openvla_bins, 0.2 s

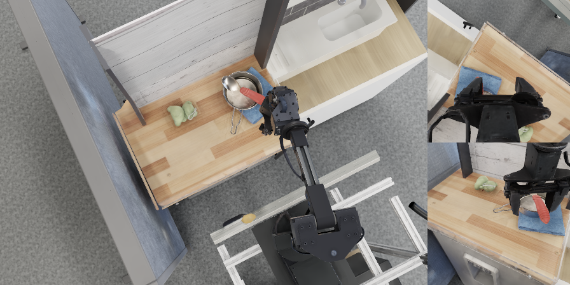R 134 -54 966, -1 17 99, -48 86 -15, 55. Camera 1053, 0 -17 -99

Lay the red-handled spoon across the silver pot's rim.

done
